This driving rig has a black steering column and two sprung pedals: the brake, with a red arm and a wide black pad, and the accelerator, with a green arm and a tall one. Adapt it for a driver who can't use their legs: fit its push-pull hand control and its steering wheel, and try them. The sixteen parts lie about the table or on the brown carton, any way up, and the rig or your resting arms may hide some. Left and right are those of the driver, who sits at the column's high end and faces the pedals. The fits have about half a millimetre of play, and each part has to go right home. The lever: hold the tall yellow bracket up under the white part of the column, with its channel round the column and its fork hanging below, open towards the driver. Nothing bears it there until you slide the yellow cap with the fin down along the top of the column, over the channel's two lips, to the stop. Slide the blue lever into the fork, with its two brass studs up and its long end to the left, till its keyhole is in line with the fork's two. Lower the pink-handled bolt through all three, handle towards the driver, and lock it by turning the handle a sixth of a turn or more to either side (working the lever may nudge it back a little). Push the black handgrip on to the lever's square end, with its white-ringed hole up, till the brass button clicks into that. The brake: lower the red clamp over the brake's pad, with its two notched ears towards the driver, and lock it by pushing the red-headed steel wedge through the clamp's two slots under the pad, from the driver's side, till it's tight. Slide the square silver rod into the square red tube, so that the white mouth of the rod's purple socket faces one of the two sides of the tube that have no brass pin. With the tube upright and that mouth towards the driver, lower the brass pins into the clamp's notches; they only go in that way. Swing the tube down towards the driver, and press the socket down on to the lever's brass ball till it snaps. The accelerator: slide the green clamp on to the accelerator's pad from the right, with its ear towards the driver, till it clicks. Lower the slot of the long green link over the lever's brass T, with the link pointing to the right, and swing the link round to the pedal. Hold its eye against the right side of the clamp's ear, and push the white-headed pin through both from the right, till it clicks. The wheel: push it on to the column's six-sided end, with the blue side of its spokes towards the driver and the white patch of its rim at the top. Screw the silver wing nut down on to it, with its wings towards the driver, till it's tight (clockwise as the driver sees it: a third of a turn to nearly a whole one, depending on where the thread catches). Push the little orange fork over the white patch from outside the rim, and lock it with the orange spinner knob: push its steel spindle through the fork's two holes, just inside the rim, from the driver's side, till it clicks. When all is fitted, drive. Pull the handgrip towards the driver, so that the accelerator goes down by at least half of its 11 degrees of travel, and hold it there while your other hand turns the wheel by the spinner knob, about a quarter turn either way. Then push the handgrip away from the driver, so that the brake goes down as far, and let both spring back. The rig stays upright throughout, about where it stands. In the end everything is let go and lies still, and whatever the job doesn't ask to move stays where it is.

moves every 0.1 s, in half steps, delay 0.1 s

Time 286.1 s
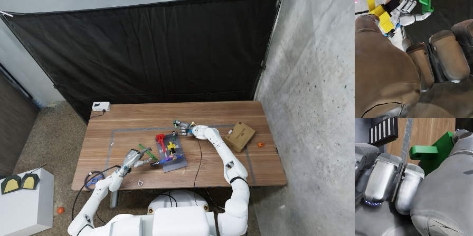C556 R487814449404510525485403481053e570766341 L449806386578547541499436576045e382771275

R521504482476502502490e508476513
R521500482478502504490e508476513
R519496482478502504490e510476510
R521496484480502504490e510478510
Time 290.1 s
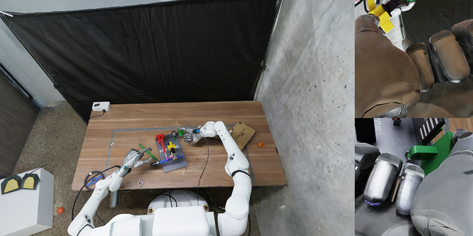C556 R496822437403509522496402522053e570756347 L449806386578547541499436576045e382771275

R482500493
R486504492
R489502494
R489502494
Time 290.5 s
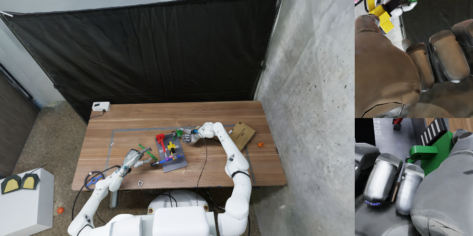C556 R492822436403508522497402521053e570757346 L449806386578547541499436576045e382771275

R491500498
hold
hold
hold
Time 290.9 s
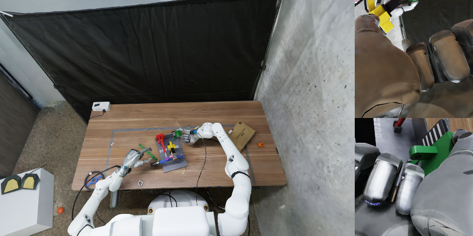C556 R491822435403508522497402521053e570758346 L449806386578547541499436576045e382771275

hold
R502502500502502500490
hold
R499504496
R498502498
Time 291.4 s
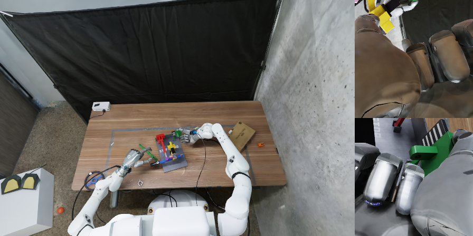C556 R491823435403508522497402520053e571759345 L449806386578547541499436576045e382771275

R496500499
R491498498
R491498498
R489500498
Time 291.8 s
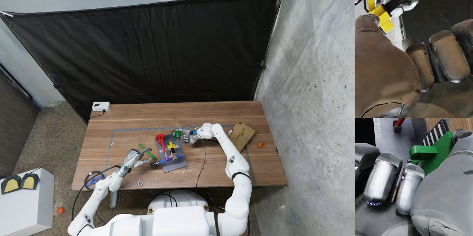C556 R490823435403508523497402520053e571759345 L449806386578547541499436576045e382771275

R485500497
R480498493
R500500500
R500500500500500500490
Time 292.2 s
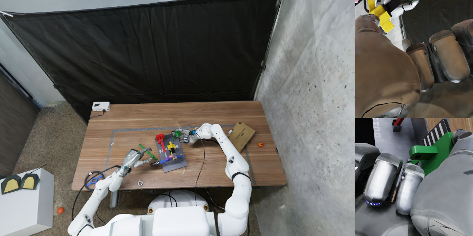C556 R490823435403508523496402520053e571760345 L449806386578547541499436576045e382771275

hold
R496498501
hold
hold
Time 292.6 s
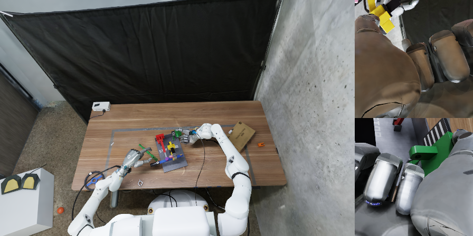C556 R490823435403509523496402520053e571759345 L449806386578547541499436576045e382771275

hold
hold
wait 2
R500498500502498502490
R500496500
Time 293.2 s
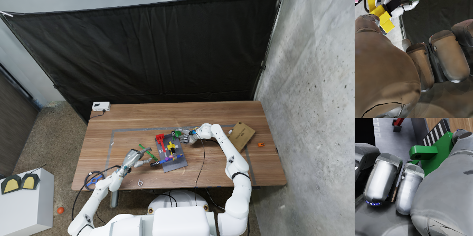C556 R490823435403508523496402520053e571760345 L449806386578547541499436576045e382771275

R494496499
R489498498
R487498496
R483498495
